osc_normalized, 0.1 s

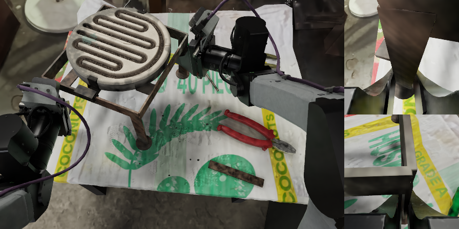R 497 -20 127, 49 85 -21, 87 -49 3, 5. L 371 265 110, 98 0 -21, -4 -98 -18, 23. Camera 79 8 621, 45 -2 -89, -1 -100 2

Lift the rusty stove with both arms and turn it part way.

[0.041, 0.024, 0.003, -0.001, -0.008, 0.124, 1.00, -0.066, -0.048, 0.022, -0.031, -0.023, 0.128, 1.00]
